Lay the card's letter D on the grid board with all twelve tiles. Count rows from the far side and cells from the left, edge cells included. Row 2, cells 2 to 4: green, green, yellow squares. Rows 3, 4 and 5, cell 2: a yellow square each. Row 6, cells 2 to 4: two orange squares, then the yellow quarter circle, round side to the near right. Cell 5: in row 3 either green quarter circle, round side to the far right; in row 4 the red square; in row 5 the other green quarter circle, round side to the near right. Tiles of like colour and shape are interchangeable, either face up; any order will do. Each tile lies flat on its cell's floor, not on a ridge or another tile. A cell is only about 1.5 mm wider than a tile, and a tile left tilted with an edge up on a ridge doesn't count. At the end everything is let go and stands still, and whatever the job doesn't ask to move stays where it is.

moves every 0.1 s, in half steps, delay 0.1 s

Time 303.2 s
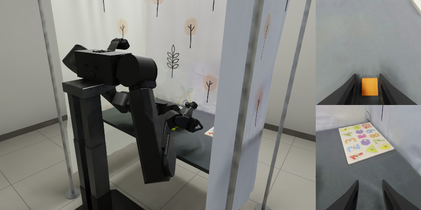C520 R552621496579545541546500411038e505617406 L542647556554578533551502414037e445602560

L494510490493500504480
L496506493496498501480
L496506495497498503489e504496502
L498508494497500503495e503496503
L496508493497502503495
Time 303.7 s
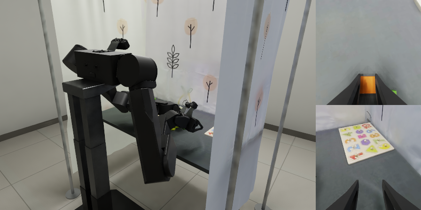C520 R552621496579545541546500411038e505617406 L541647556552579532552500414023e446601561

L496508495498500501495
L505500496502502496505
L514492501508502491500
L520478512514502483500
L524470519518502477500
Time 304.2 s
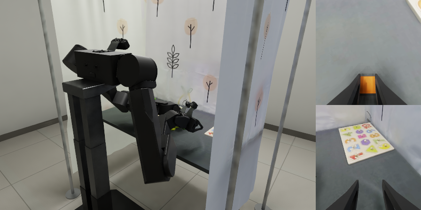C520 R552621496579545541546500411038e505617406 L544645557557575535551501414023e446601561

L507470530520498478500
L490470545520492478500
L460492552513486487500
L439510551506482495500
L436510548505480496500
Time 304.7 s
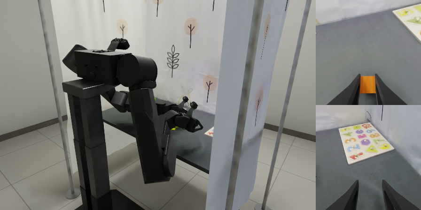C520 R552621496579545541546500411038e505617406 L543637567565556551557508418023e443602563

L461504525500488497500
L463502521500490497500
L451500528502486496500
L434506542503482497500
L452512530500488500500
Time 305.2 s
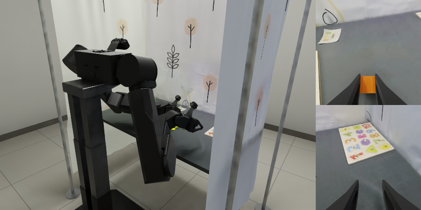C520 R552621496579545541546500411038e505617406 L532637576559552562567511427023e435605565

L455506522499490498500
L445500525500484497500
L430504535500482497500
L452512524499490498500
L451506520499488498500
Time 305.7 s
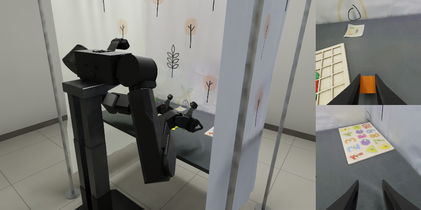C520 R552621496579545541546500411038e505617406 L519638585551550570576512436023e427606568

L440500522500484497500
L428502529500482497500
L447510521498488501500
L452506514497490500500
L443498516499486496500
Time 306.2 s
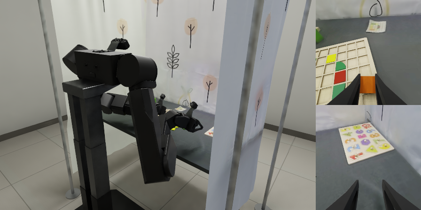C520 R552621496579545541546500411038e505617406 L507638591542548577583513446023e419608569

L424504524499482498500
L444510518498488501500
L452504511497490500500e456522485
L441500510496486495500e448526478
L428516508492484496500
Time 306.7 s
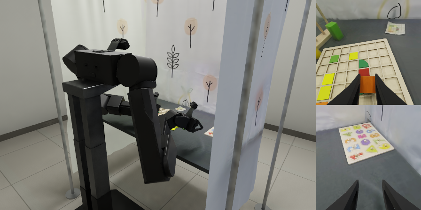C520 R552621496579545541546500411038e505617406 L494636597534545582589512457023e412609570

L444510511496490501500
L456502510496490498500
L465500505496492498500e465522474
L464506501494492499500e463528465
L461522496489490499500
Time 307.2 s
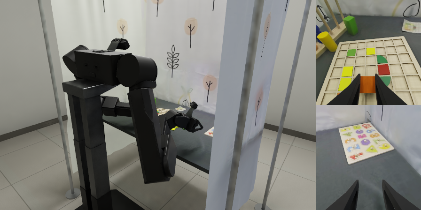C520 R552621496579545541546500411038e505617406 L483637599527547584593512464023e404612567

L476510496493494498500
L482500500496496498500
L480502501496496498500e478518474
L479510499494496499500e476522468
L478524490487494500500
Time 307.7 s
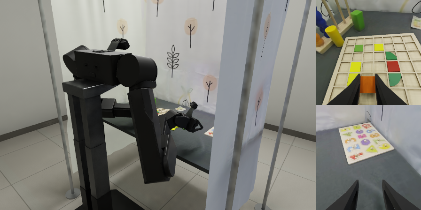C520 R552621496579545541546500411038e505617406 L478638600523549584594511468023e399615564

L496518483488500502500
L503506487494500499500
L504500492e499512483
L504502492e499512483
L499508490493498498500
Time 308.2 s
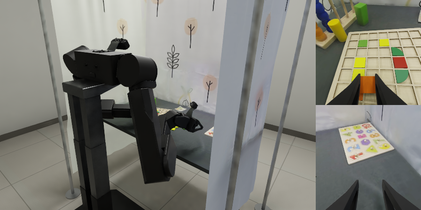C520 R552621496579545541546500411038e505617406 L477640600521552583594511468023e397616562

L498508491
L499504493
L501504494
L501504494
L501504494
L501504494
L499504493
L501504494
L501504494
L499504493
L499504493
L501504494
L501504494
L501504494
L499504493
L499504493
L501502494
L501504494
L501504494
L501504494
L499504493
L499510490492500499500
L500516487490502501500
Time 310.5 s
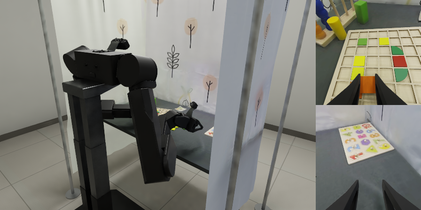C520 R552621496579545541546500411038e505617406 L477641599521554581594510469023e397617561

L500516487490502501500
L500514487491502502500
L501510489493502501500e496512483
L501506489e496512480
L498508488494498499500
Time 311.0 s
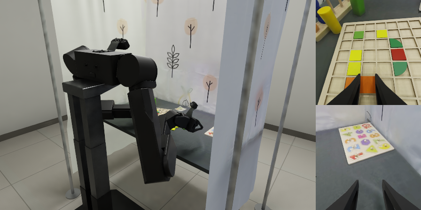C520 R552621496579545541546500411038e505617406 L477644597522559577594510466023e397617560

L503506487494504499500
L507504489
L504502492
L501504492
L502502493
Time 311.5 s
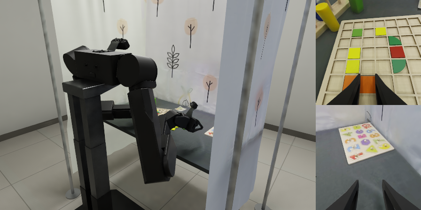C520 R552621496579545541546500411038e505617406 L477644596522561576593509465023e397618558

L501504492
L502502493
L501502492
L502502493
L502502493
L502502493
L502502493
L502502493
L501502494
L502502493
L502504493
L502502493
L501504492
L501502494
L502502493
L499504493
L502502493
L501504492
L501502494
L501504492
L501504494
L501502494
L501504492500502500514
L501502494500502500508
L499504493
L499504493
L499504493
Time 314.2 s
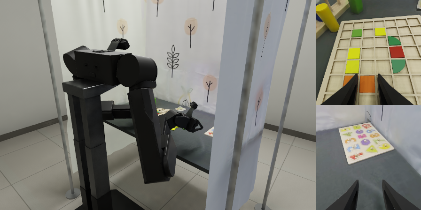C520 R552621496579545541546500411038e505617406 L478644596523560576593510465032e397618558

L499504493
L500498497502500499500
L503492500506502498500
L505486503509502495507
L504484505510502497507
L505482503510502497505
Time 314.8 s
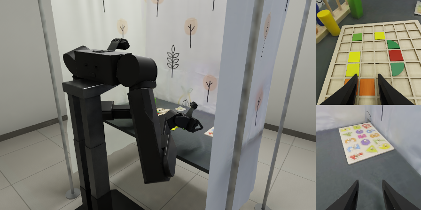C520 R552621496579545541546500411038e505617406 L478643597524556579593510465035e397618558

L508478506513502494500
L535480495510508494500
L561484480506514495500
L559488480505512496500
L560494481500512500500
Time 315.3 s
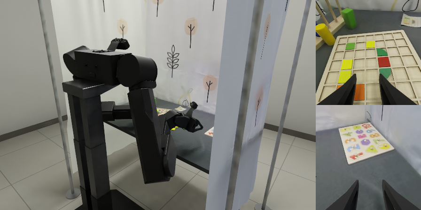C520 R552621496579545541546500411038e505617406 L485639595531549581591509460037e400619557

L564492483498514501500
L570490478497516500500
L572492471496516498500
L567496471497516500500
L565496472498516501500
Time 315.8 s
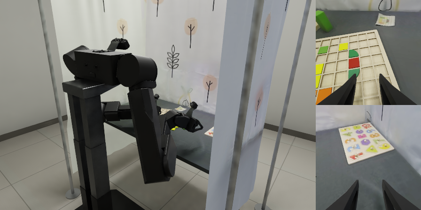C520 R552621496579545541546500411038e505617406 L499639588541552575585507448037e408619556

L565492469496516501500
L566492466494516502500
L563492466496516501500
L562494462494516502500
L560496460494516505500
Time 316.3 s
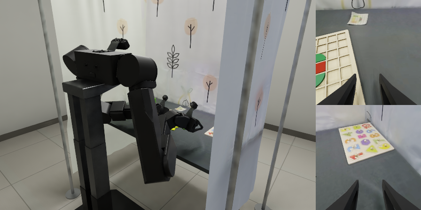C520 R552621496579545541546500411038e505617406 L514639579551556565577505436037e418618555

L560492463495516504500
L559490458495518504500
L555494454492518506500
L552494456492516506500
L551490455494516508500
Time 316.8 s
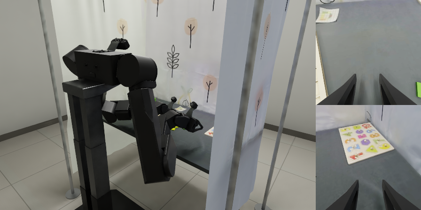C520 R552621496579545541546500411038e505617406 L526640566557564552566502425037e427616554

L550492451492518509500
L548492452494518508500
L539492460496514508500
L528494468496512508500e536474512
L522496474495510507500e531474516
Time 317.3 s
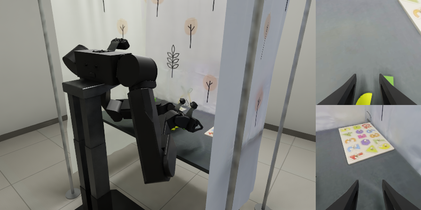C520 R552621496579545541546500411038e505617406 L536640553558572538555500416037e436613552

L520490486501508504500
L518492487499506506500
L514494488
L514494491500504503500
L512496493
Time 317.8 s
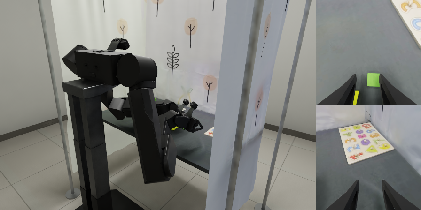C520 R552621496579545541546500411038e505617406 L539639548557576532550500413037e441610553

L512494493500504503500
L512492490499506506500e522478513
L512492493e521478516
L511488507
L505494506
